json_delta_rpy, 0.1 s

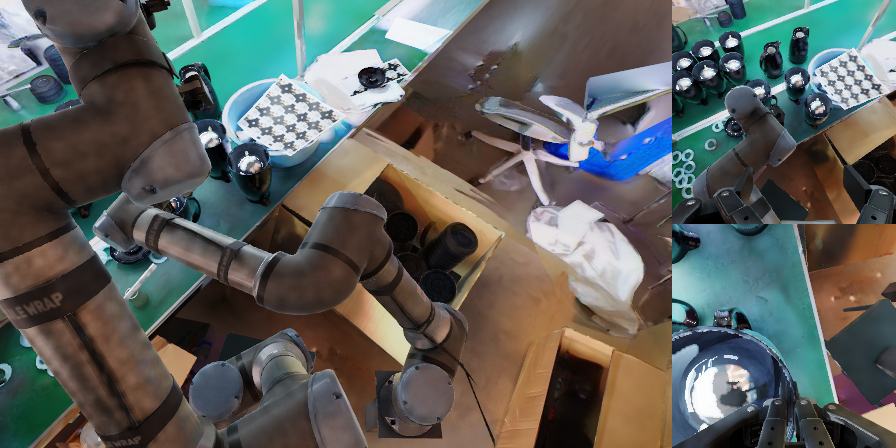R 427 415 199, 0 1 -100, -78 -62 -1, 6. L 333 248 654, 46 21 -87, 43 -91 0, 88. Camera -100 -11 1082, 51 -2 -86, 1 -100 2

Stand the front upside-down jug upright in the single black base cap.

{"right": {"position": {"x": 0.7, "y": -11.2, "z": 5.3}, "rotation": {"roll": 2.5, "pitch": -2.4, "yaw": 3.5}, "grip": 0.00}}
